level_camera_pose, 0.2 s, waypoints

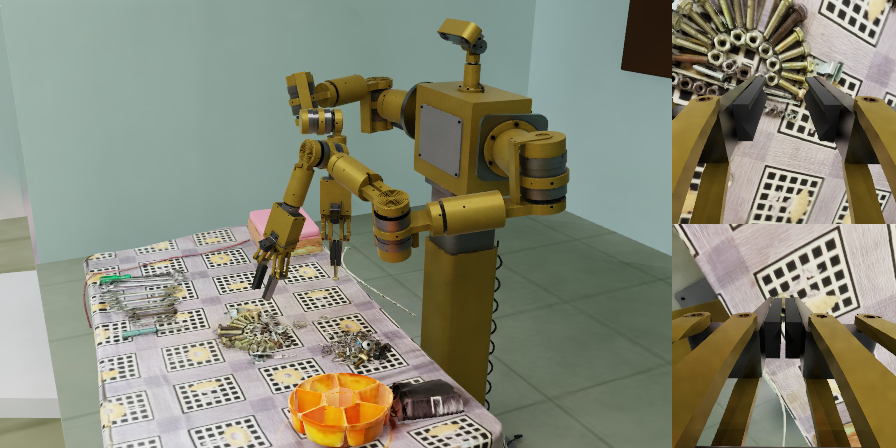R 0 757 1792, -1 100 -6, -100 0 10, 3. L -183 769 1630, -33 94 3, -63 -24 74, 34. Camera 867, 0 34 94, 100 0 0
R500689698499600494400500510003 L454692657467594503437476574034

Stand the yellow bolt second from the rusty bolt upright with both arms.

R504694700500600499400500510000 L446700651449585491459484590035
